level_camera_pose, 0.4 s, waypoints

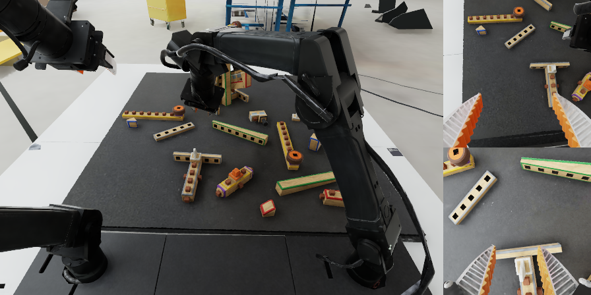R -51 365 603, -6 87 48, 95 19 -23, 39. L -236 172 433, 11 72 68, 99 -3 -13, 63. Camera 557, 0 64 77, 100 -1 0
R487591401494587548595519477039 L441543358511572568599497487063

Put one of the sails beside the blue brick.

R482603390501595531599503487038 L439542358509570570599499489063
